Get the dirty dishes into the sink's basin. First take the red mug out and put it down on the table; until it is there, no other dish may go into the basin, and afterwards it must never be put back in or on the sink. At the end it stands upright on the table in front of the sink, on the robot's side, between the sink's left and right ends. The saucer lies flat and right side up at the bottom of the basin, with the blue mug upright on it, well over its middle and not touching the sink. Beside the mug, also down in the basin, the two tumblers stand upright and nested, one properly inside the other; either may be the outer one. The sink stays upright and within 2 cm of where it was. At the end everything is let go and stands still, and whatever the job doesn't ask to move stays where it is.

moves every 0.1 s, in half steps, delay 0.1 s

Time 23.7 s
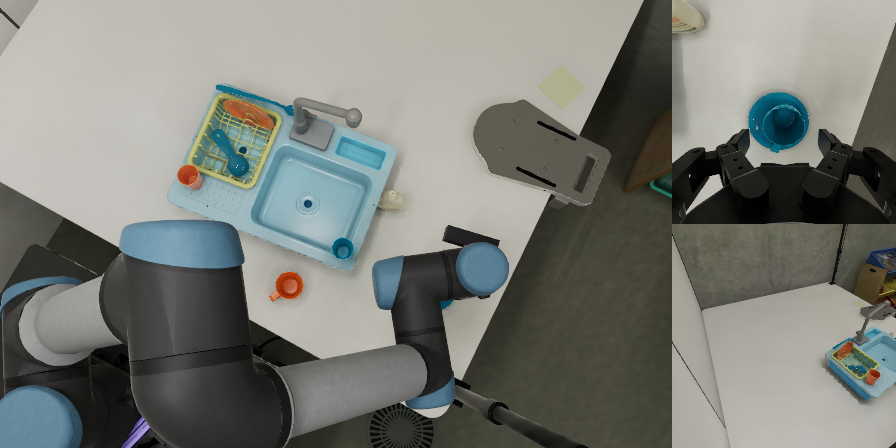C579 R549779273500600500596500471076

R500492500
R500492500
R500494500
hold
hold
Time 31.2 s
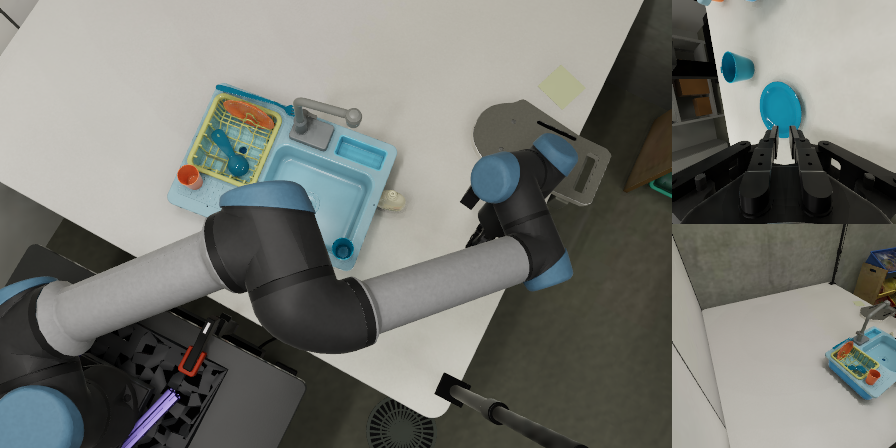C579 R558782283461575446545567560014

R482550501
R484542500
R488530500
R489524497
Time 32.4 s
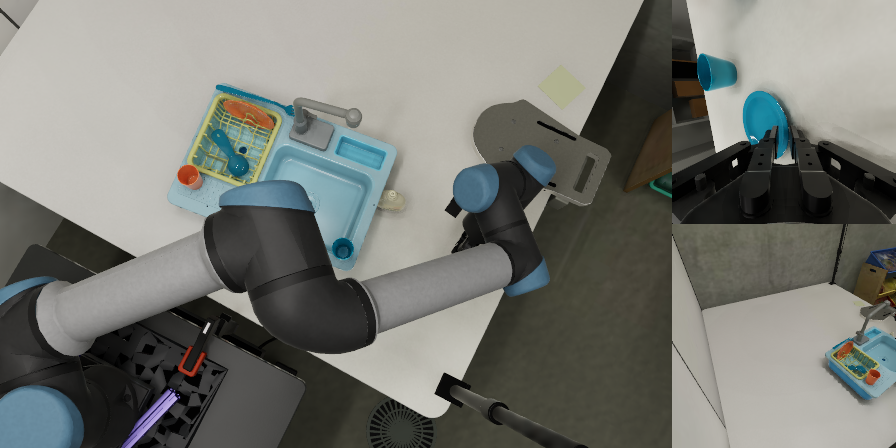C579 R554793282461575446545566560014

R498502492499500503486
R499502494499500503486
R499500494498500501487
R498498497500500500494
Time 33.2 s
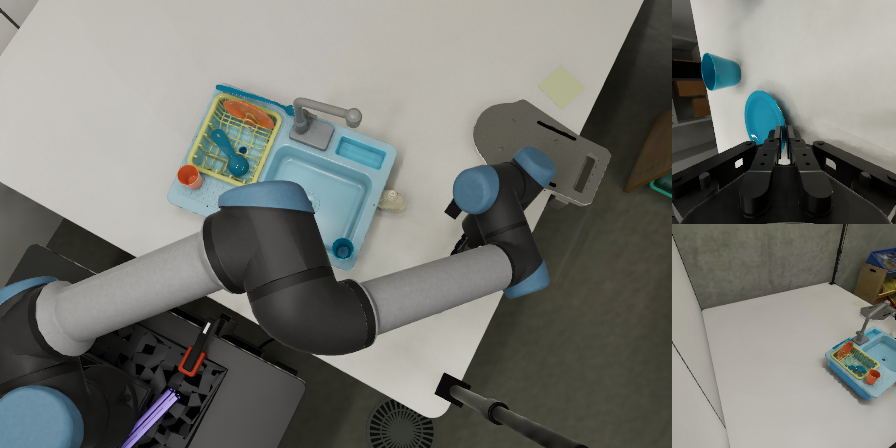C579 R553792281460574446544567560006

R503476501
R503486501
R503492501
R501492502
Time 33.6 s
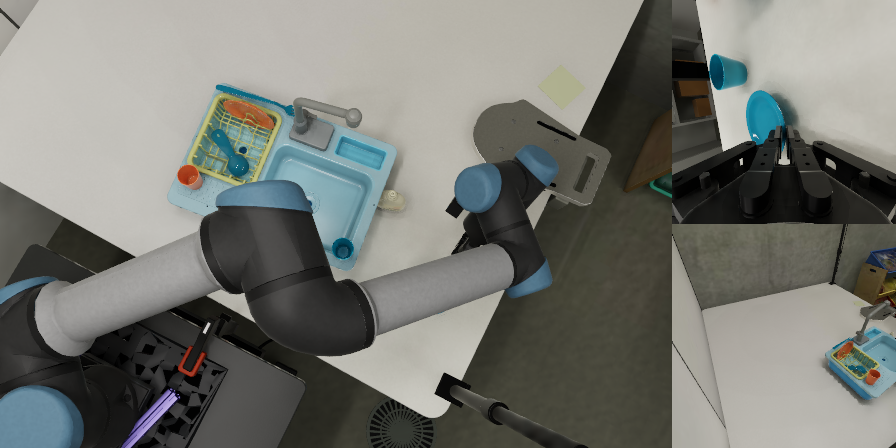C579 R553789280460574446544567560005

R501492502
R501494502
hold
hold
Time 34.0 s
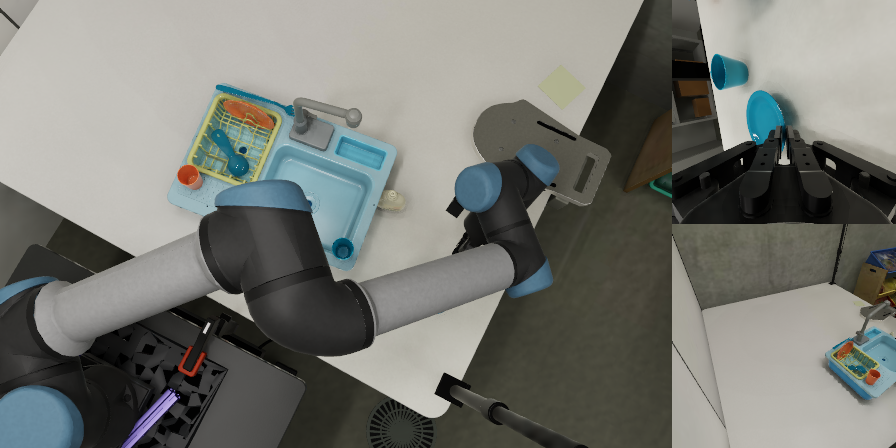C579 R553788281460574446544567560005

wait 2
R501496502
R501492502
R499482505
R497476506
R493464516500504500495
R487456521500508500495
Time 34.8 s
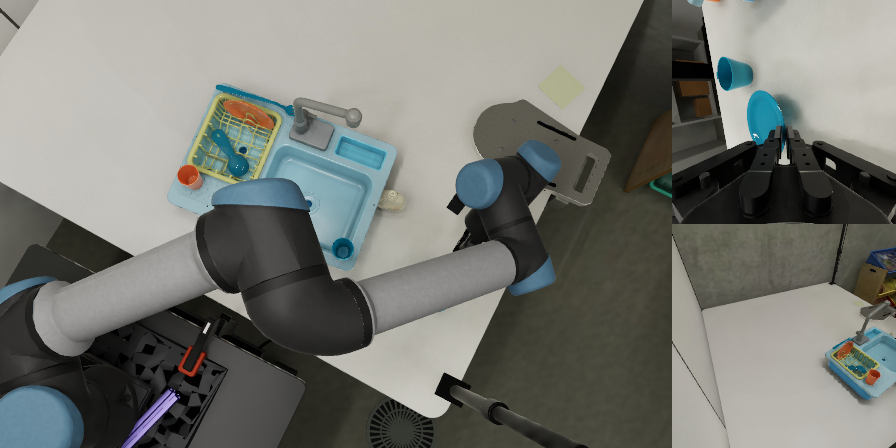C579 R553785282460574446544567560005

R481444534500514500495
R478440541500516500495
R470438552500522500495
R463442559502528499495
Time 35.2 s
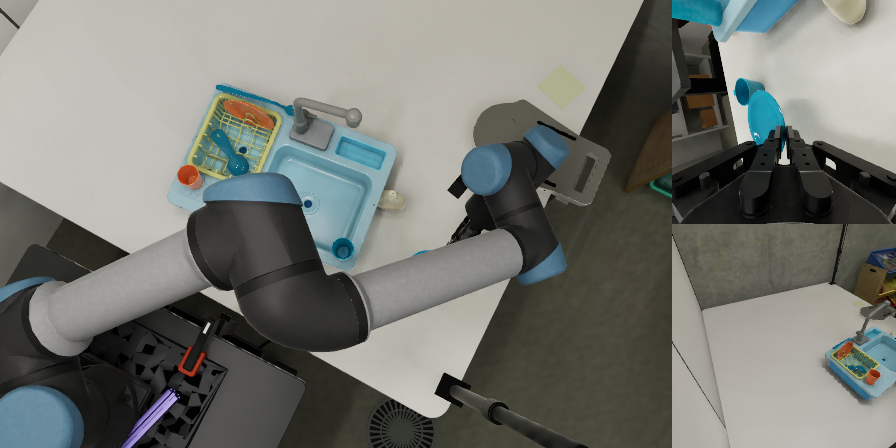C579 R549775288456574449549567555005

R453448567502536499495
R447452568500540500495
R437462570500544500495
R429468569500548500495
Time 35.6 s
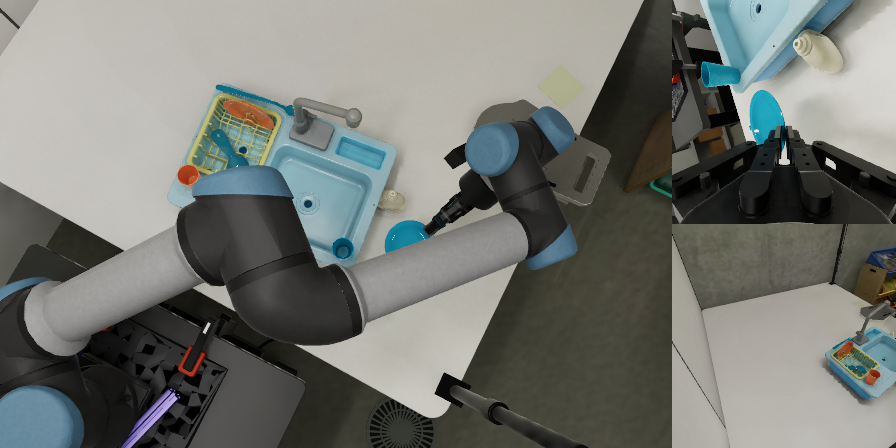C579 R540766299445574461560567543005

R419480564502554499495
R412486556500558500495
R404496542500558500495
R404500533500558500495
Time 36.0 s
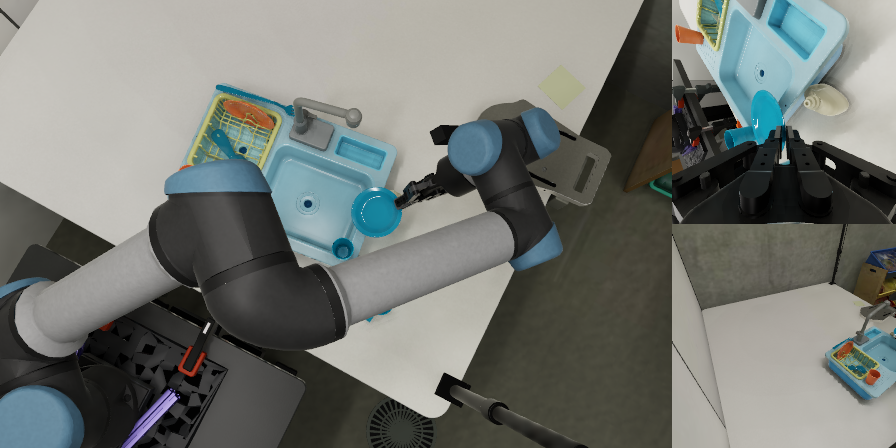C579 R525762311436574482572567520005

R401508516500556500495
R399512506500554500495
R401520493500548500495
R405522488500544500495
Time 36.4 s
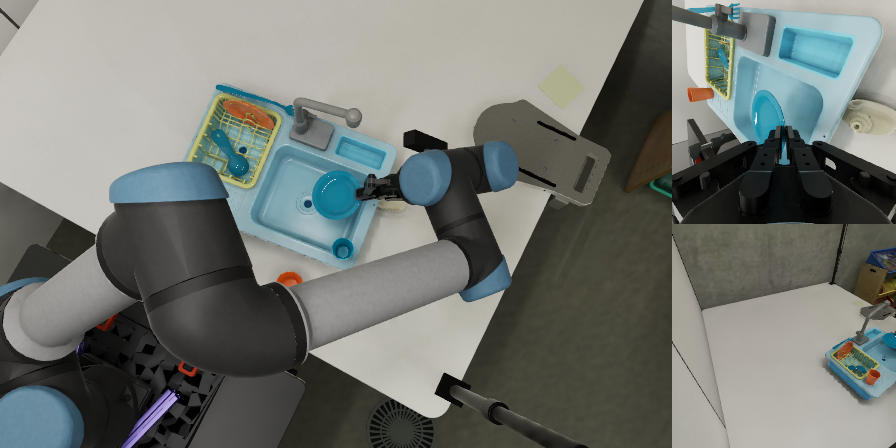C579 R509764314433574502574567497005

R417530486500536500495
R426536485500532500495
R442544488498522497495
R453546491498518492495
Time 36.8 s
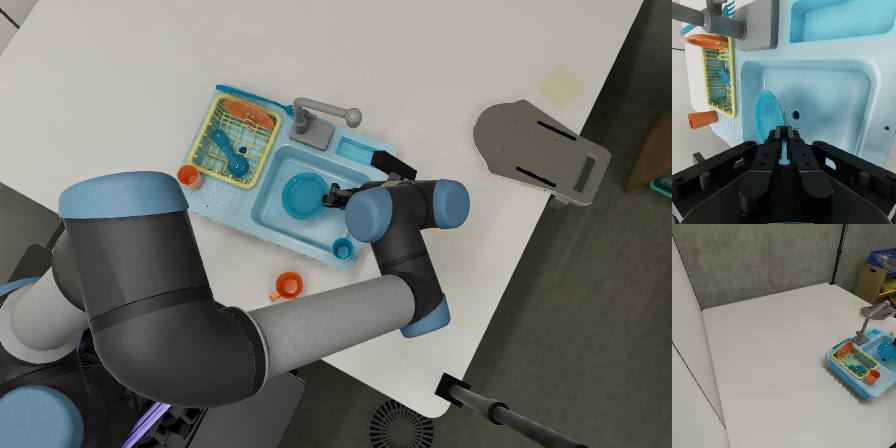C579 R491770312437575520571566477005

R471546494496508489495
R480542498495506487495
R490534499495502487495
R491528501495502487495
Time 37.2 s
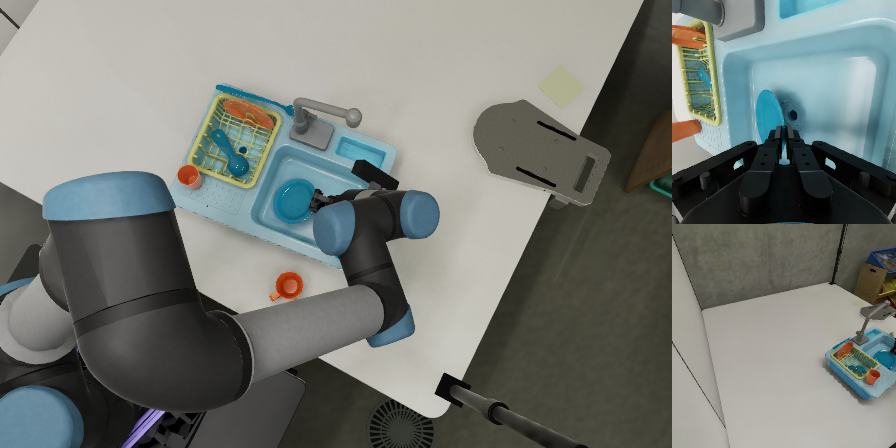C579 R486777311444580521574560471005

R495516499496500489495
R495512499495498491495
R496508498498498497514
R496506498498500501509
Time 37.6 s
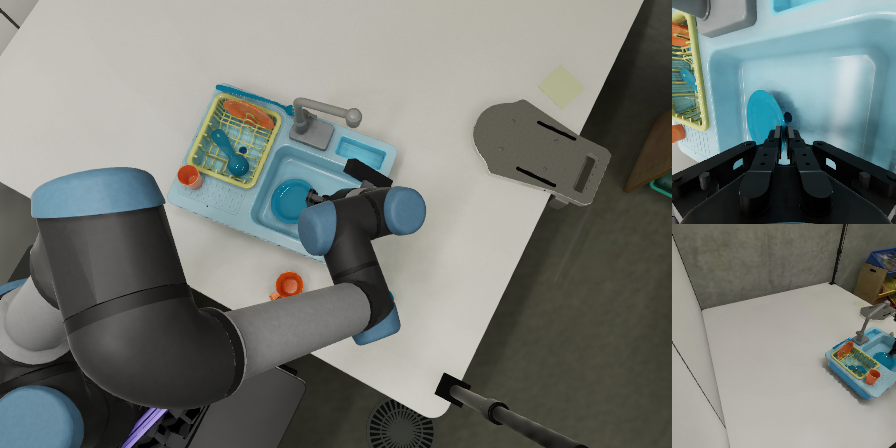C579 R486780311450584519579554470006

R496506498499500503509
R496506498
R497506499
R497504499
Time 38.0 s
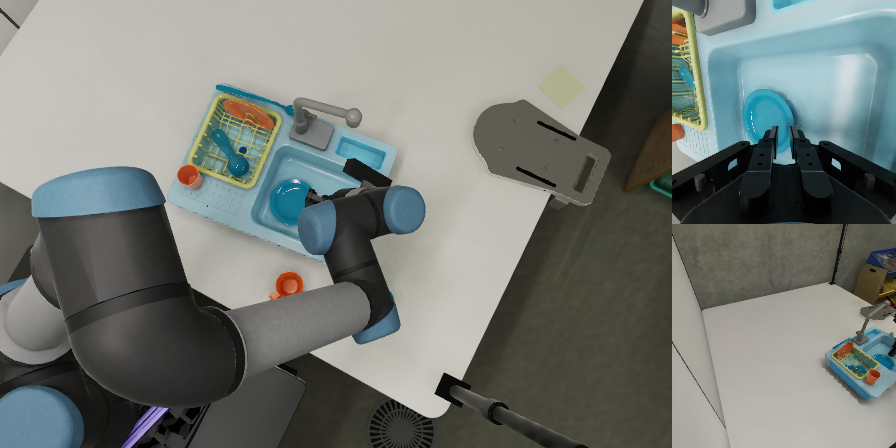C579 R485780311449584519579554470015

hold
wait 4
R502488499
R505476497
R514448496
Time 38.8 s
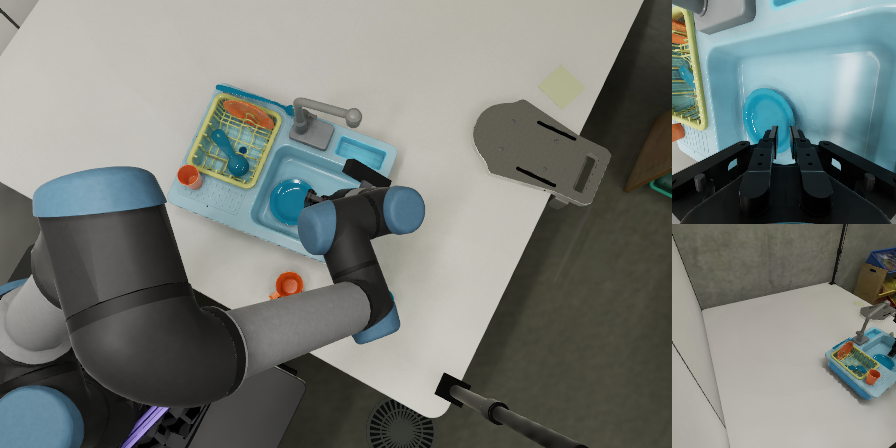C579 R485780311449584519578555470015

R524426493501500497500
R548414483498500489500
R568416474495500484500
R602440461492500475540
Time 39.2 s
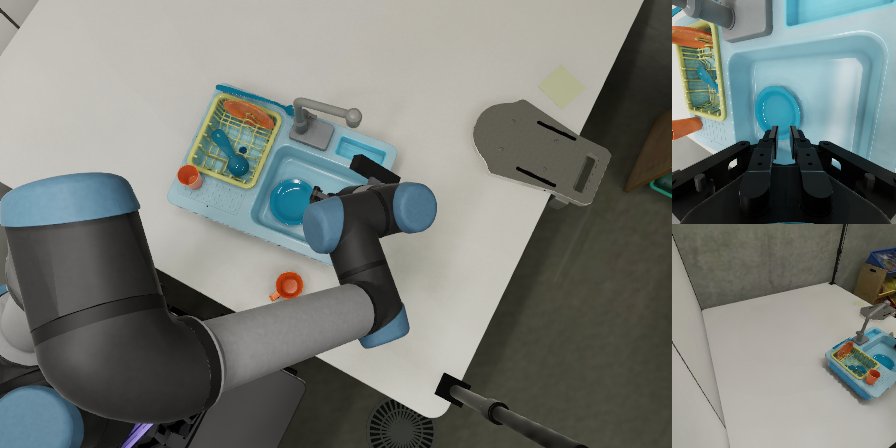C579 R490768309451585518579553469015

R622458452489500469540
R625478432488500463540
R611482416487500461540
R579486389487500461538
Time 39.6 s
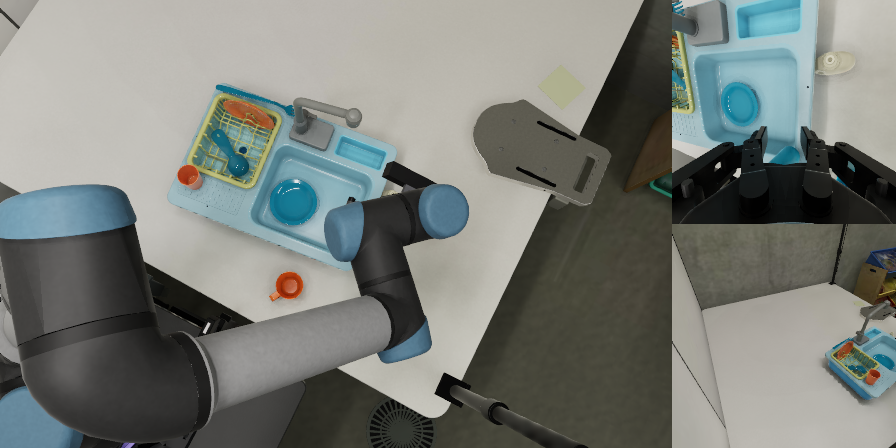C579 R510762299468594512588534466043

R552486372485500462527
R524496368487500466515
R512506375488500468500
R505534406493500476500
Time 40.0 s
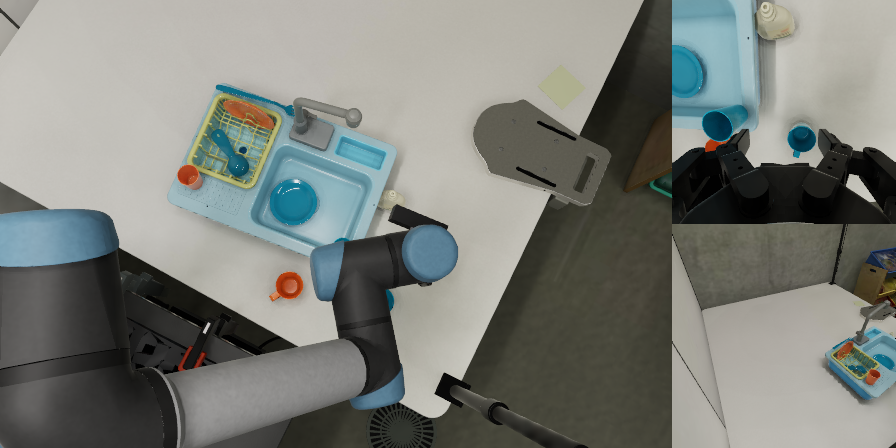C579 R518762276490599503593511464076

R504554432494500482500
R503572470498500492500
R501576486
R501562497
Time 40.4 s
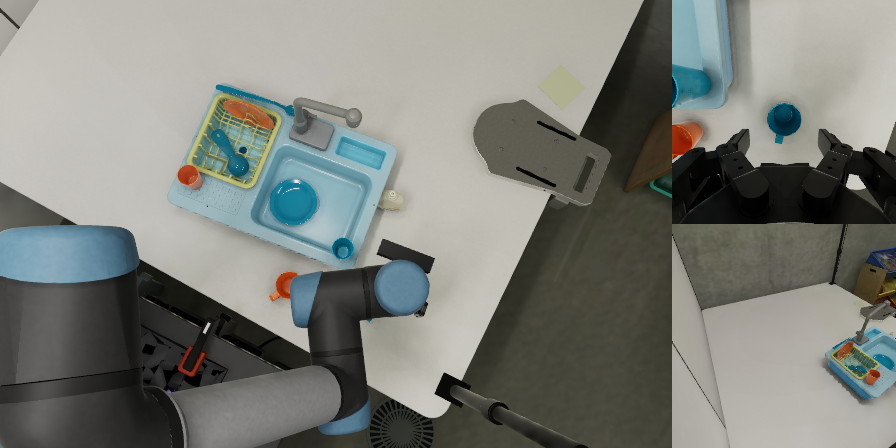C579 R519772265499600500593501464076

R501542497
R501518497
R499508498
R500500500
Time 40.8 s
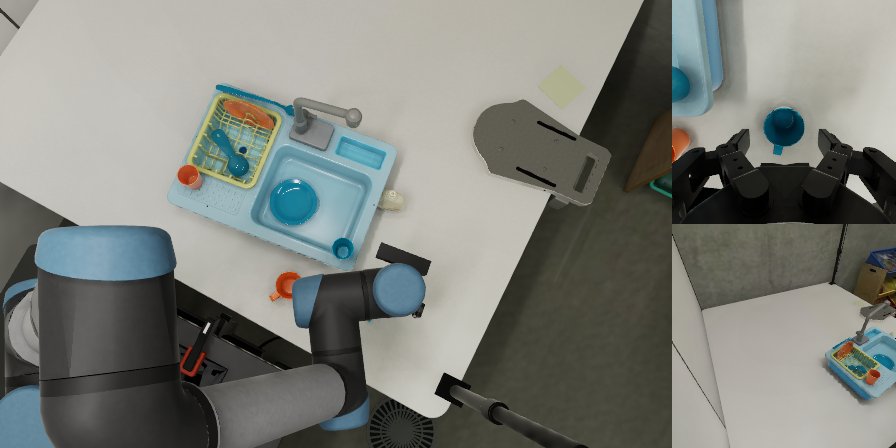C579 R519779265499600500593501464076

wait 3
R502506499
R502512499
R502528499
R499538498
R499542498
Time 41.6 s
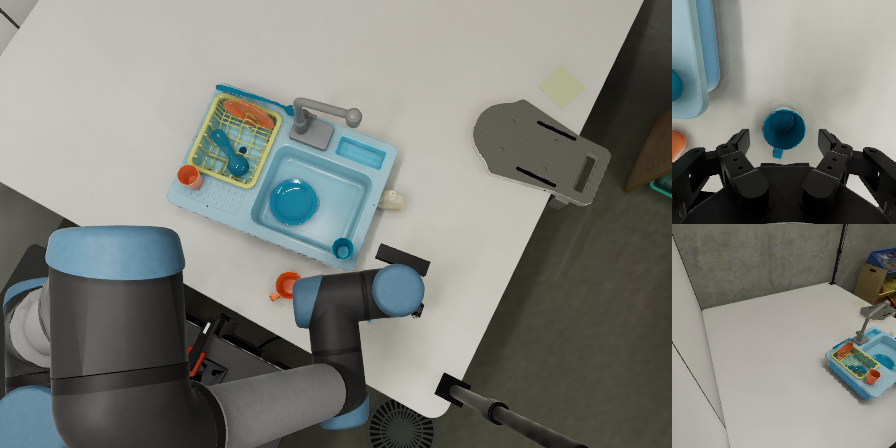C579 R519782265499600500593500464076

R499538498
R500526500500500500460
R502516499500500500460
R502506499500500500460
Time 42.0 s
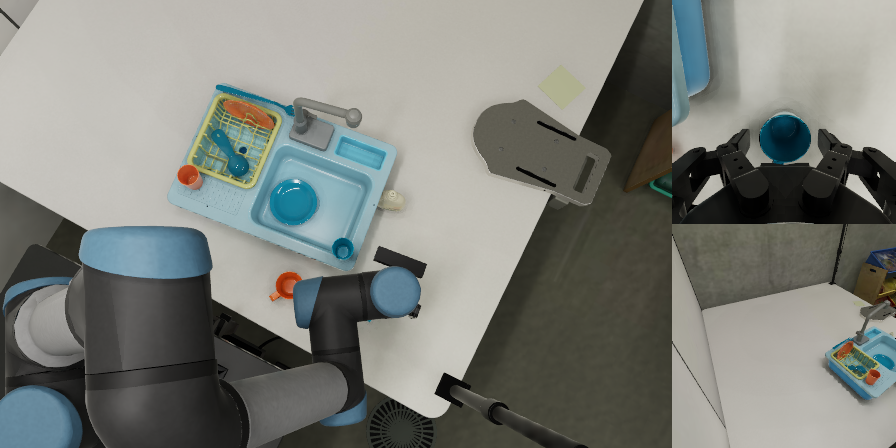C579 R519789265499600500593501464068

R502502499500500500460
R502498499499500498460
R502498499500500500460
R502492499500500500460
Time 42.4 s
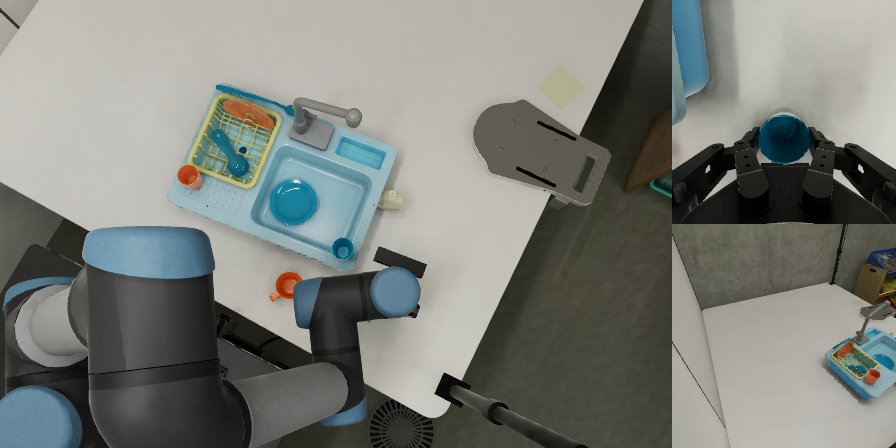C579 R519789265500600500593500464052

R500486500
R502478499
R503474501
R503480501
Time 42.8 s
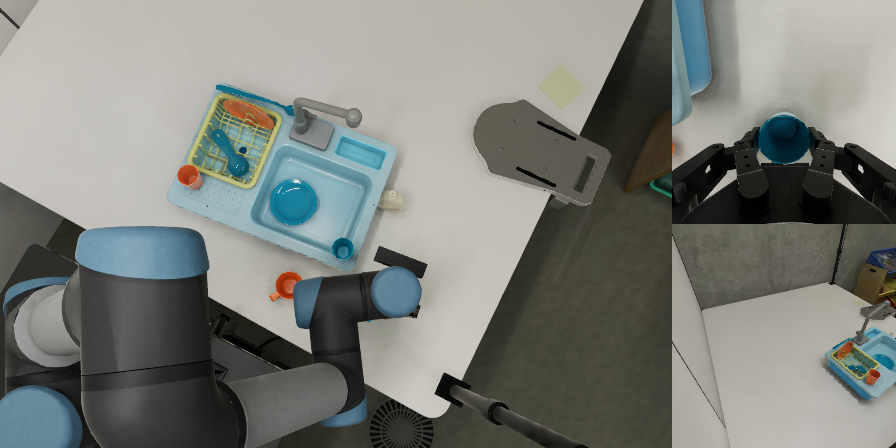C579 R519787265499600500593501464052

R503488501
R503494501
R503494501
R503496501
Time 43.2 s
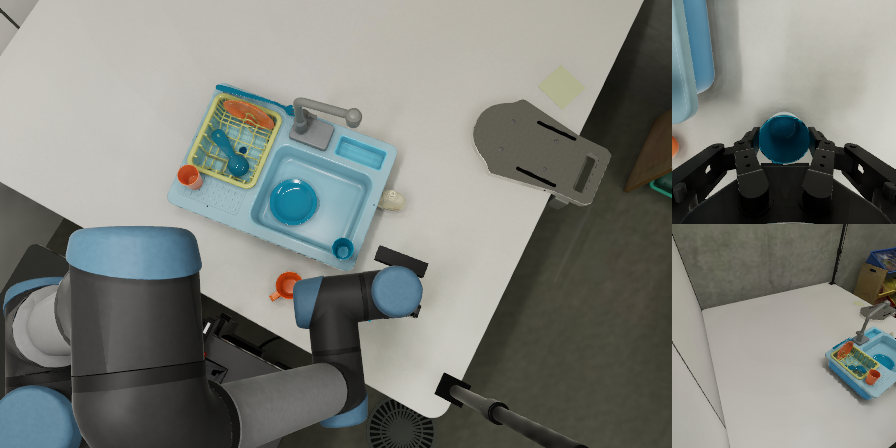C579 R519786265499600500593501464052

hold
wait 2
R500486500
R500474500
R500442500
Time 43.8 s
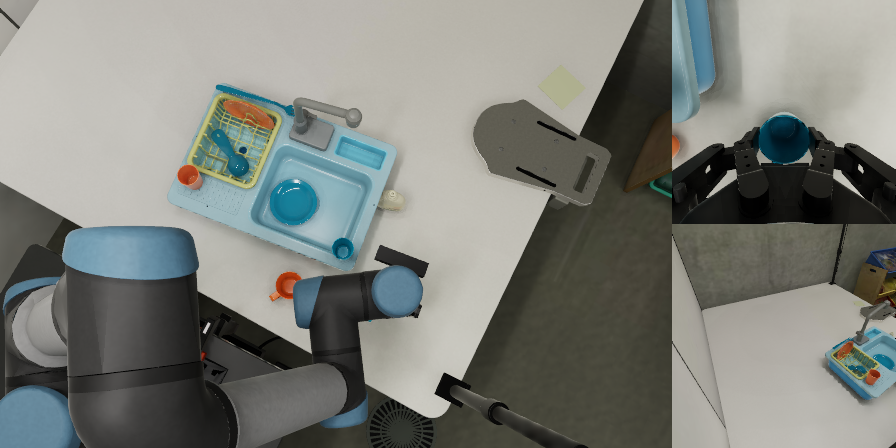C579 R519784265499600500593501464052

R500420500
R500392500
R502380499
R495380507
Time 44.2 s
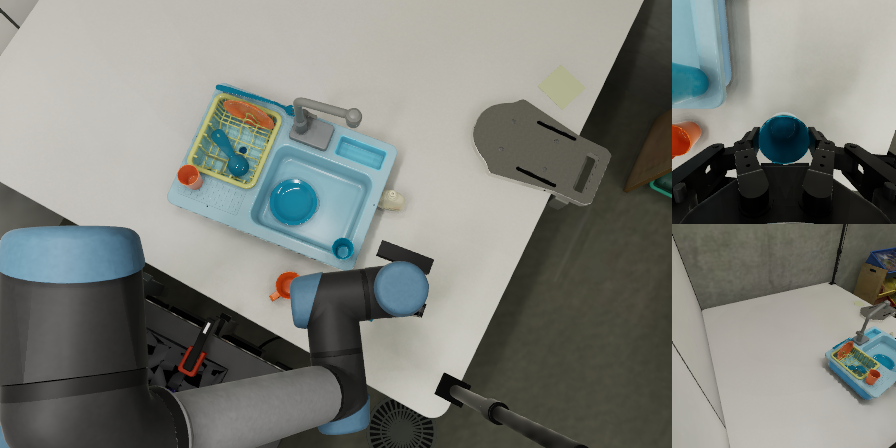C579 R519769265499600500593501464052

R489388516
R464420545
R445442565
R418476594
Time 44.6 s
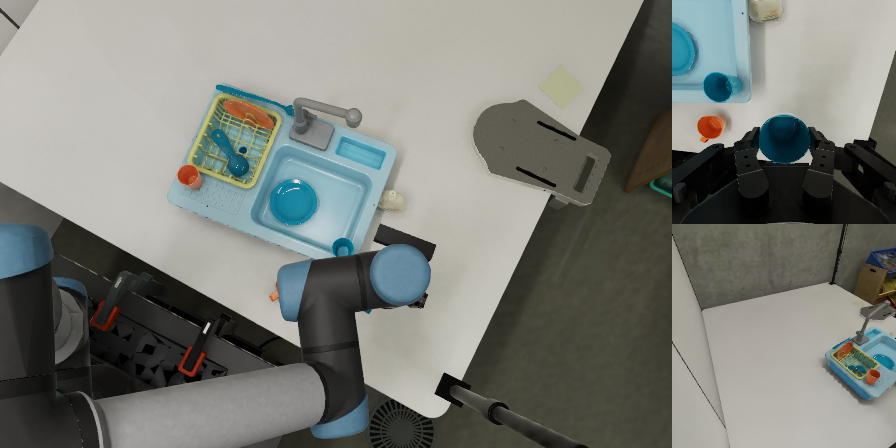C579 R515750270499600500593501464052

R406490608
R394504620
R392504621
R393506618
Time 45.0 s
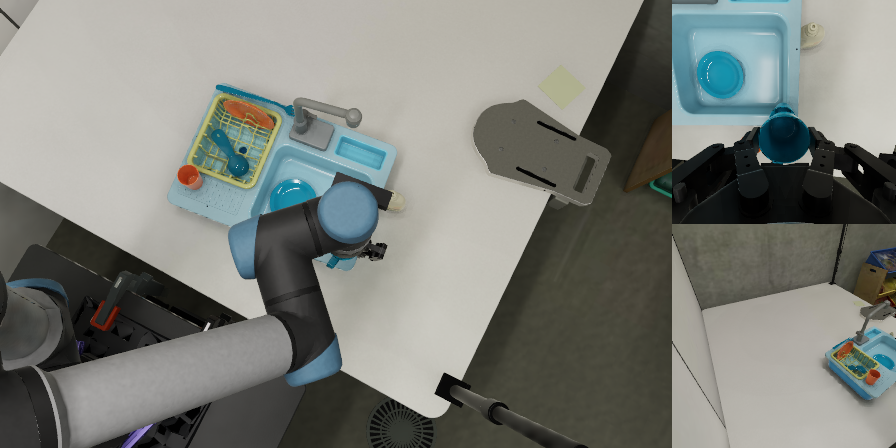C579 R498748290500600500593500464052

R395506617
R410524599
R423542582
R453574551
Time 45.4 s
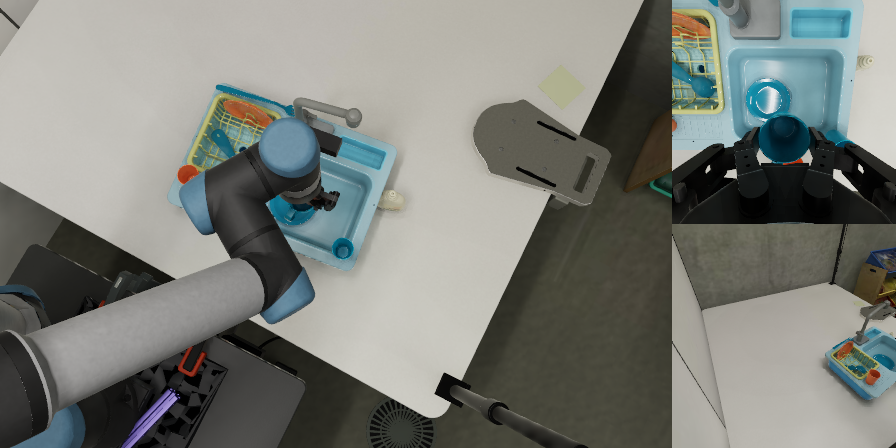C579 R480750310500600500593500464052

R471592529
R488608507
R494610501
R496596498
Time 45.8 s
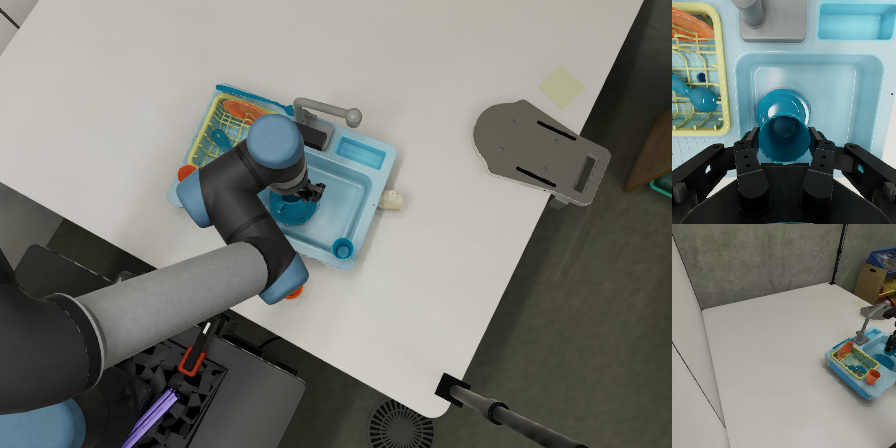C579 R475766316500600500593500464052

R496578498
R495548496
R496530498
R496514498498500501524
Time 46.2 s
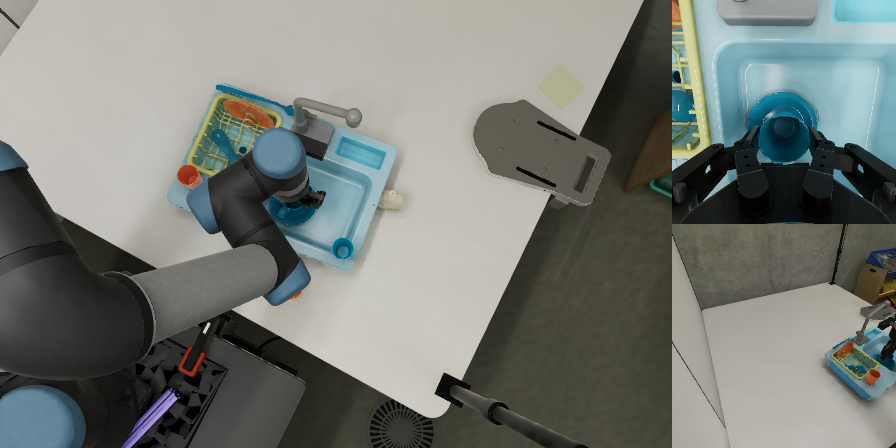C579 R475777316500600500593500464052

R496510498498500501524
R496506498500500500524
R497506499500500500519
R497506499501500502508
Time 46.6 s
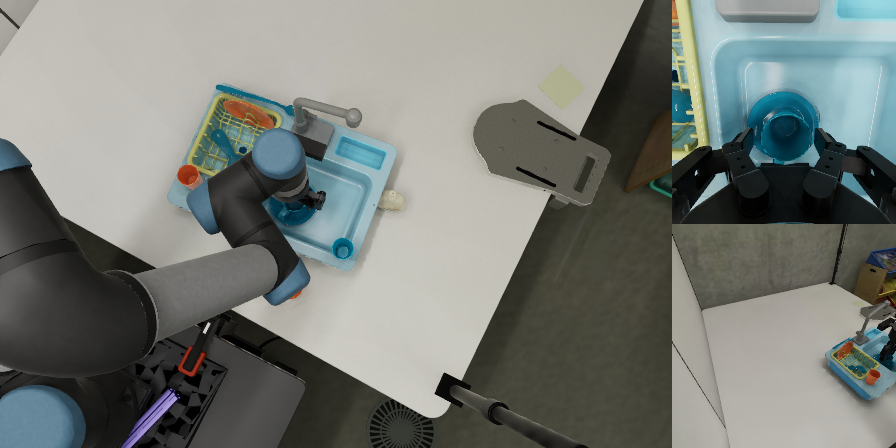C579 R475778315500600500593500464072

R499504498
hold
hold
hold
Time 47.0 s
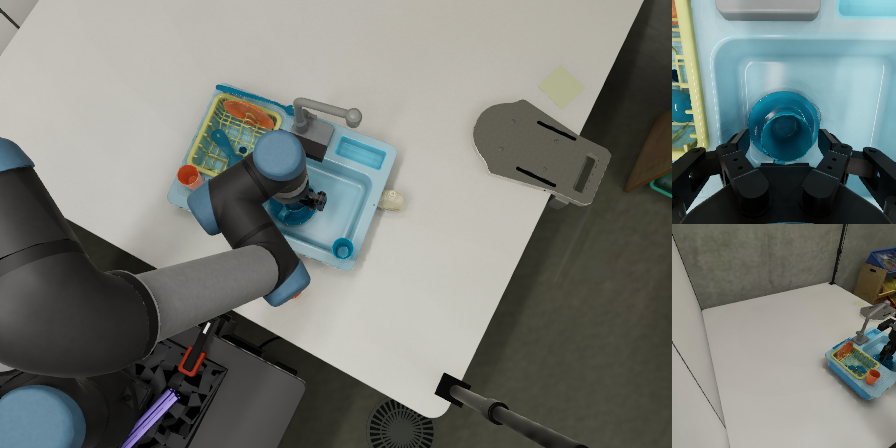C579 R475779315500600500593500464075

R499490498
R499478498
R496448500
R494426501
R469414507
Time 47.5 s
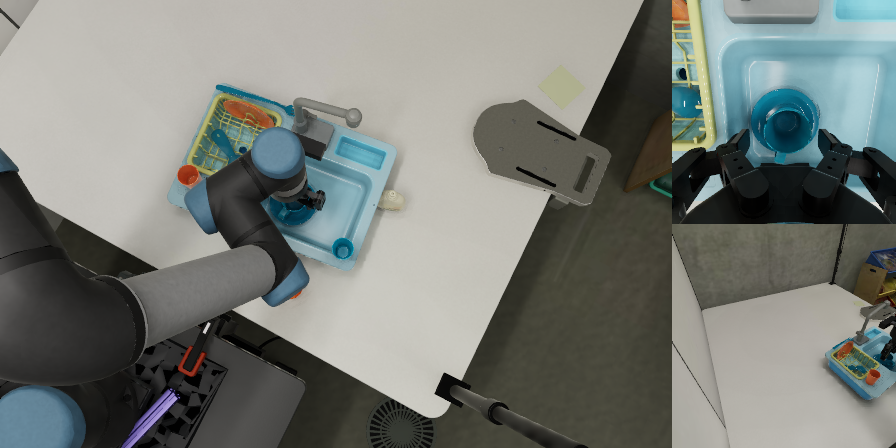C579 R474774315499600500593501464075

R446418511
R403438517499500498484
R379456520499500498484
R356472524500500500485
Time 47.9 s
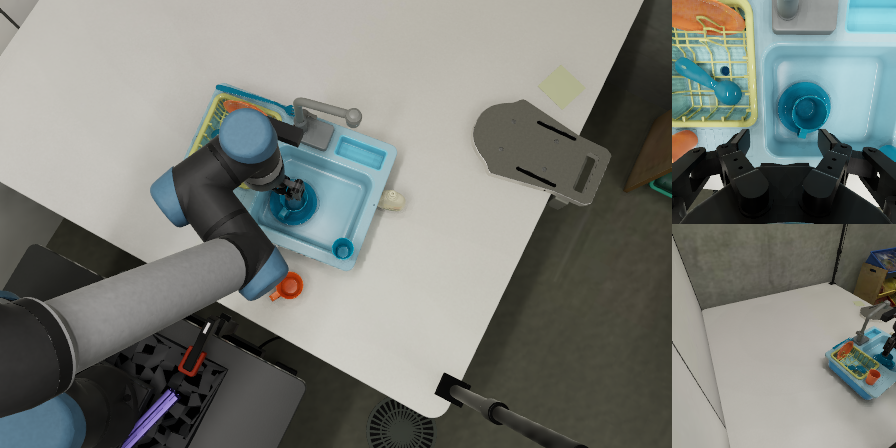C579 R462761317499600499593500464068

R352474524
R363478523
R378480518
R415486513
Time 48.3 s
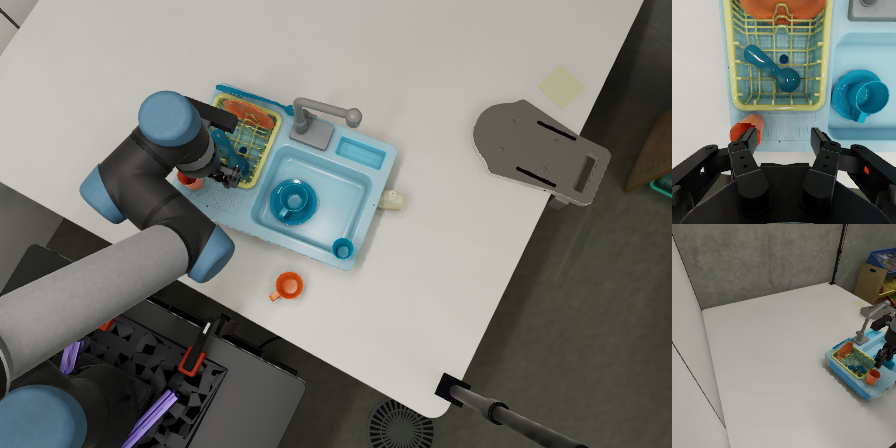C579 R436757321499600499593500464060

R442490508
R474494504
R488496500
hold
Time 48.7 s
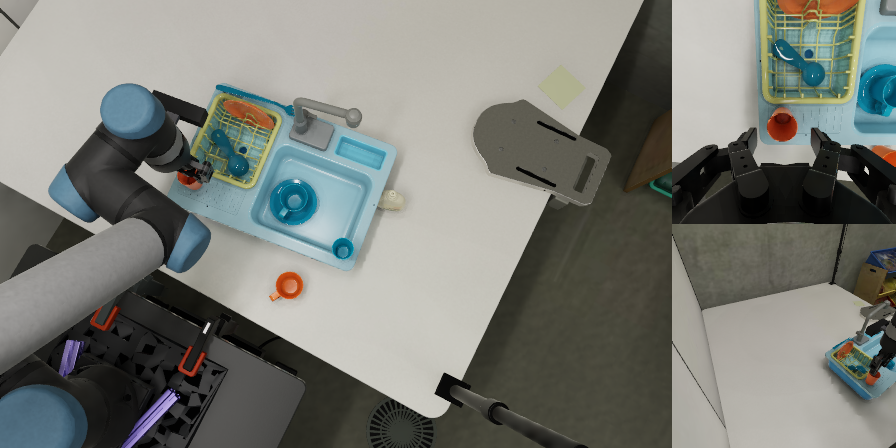C579 R427756323499600500593500464060

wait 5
R498506501
R499512503
R499524503
R499532503
R498536501
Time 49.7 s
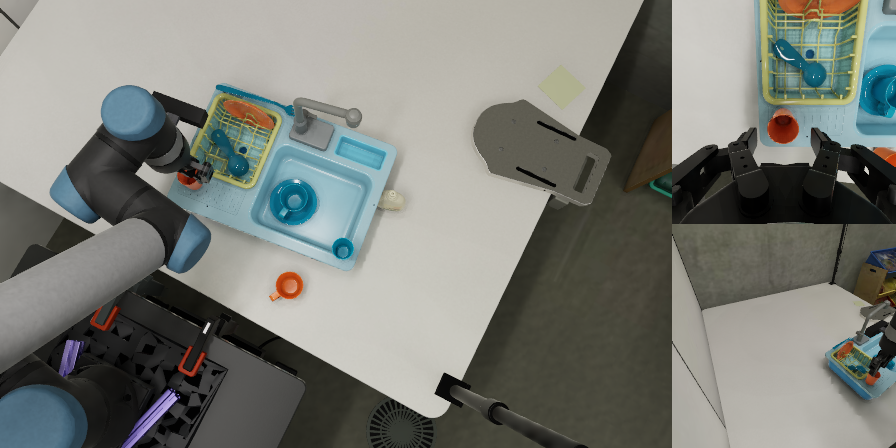C579 R427758323500600500593500464060

R498536501
R498526501500500500460
R498518501500500500460
R499508498500500500460
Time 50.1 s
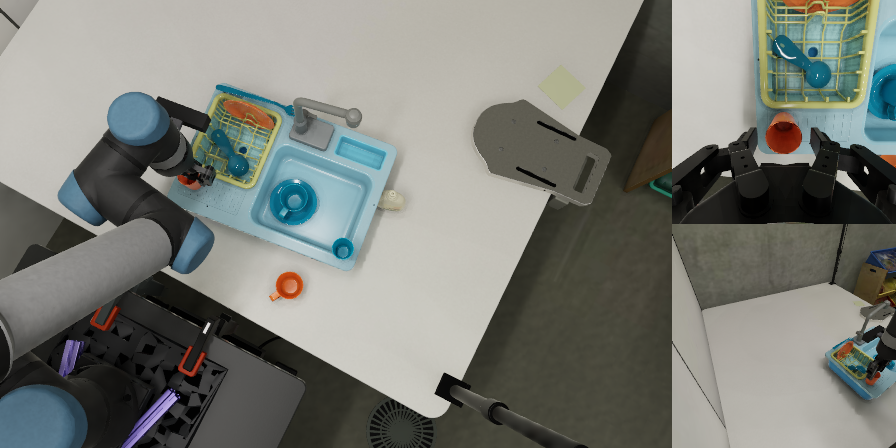C579 R426763323500600500593500464052

R499506498500500500460
R499504498498500501462
R499502498498500501462
R499496498498500501462
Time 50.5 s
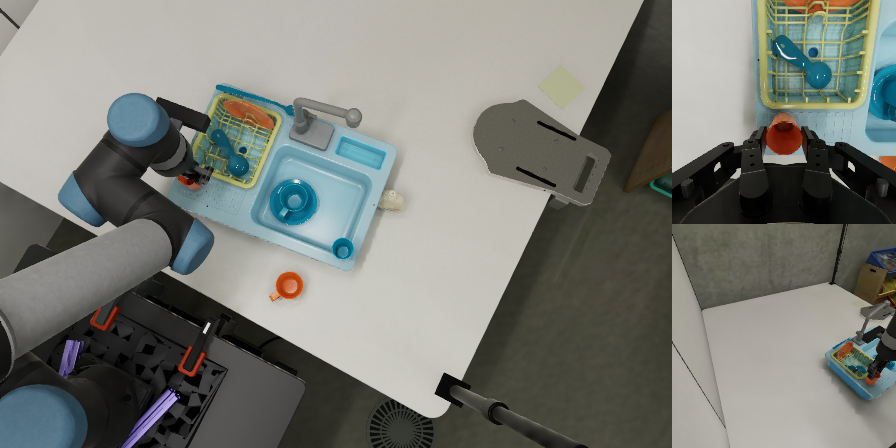C579 R426763323500600500593500464038

R499490498
R500484500
R501478502
R502484503
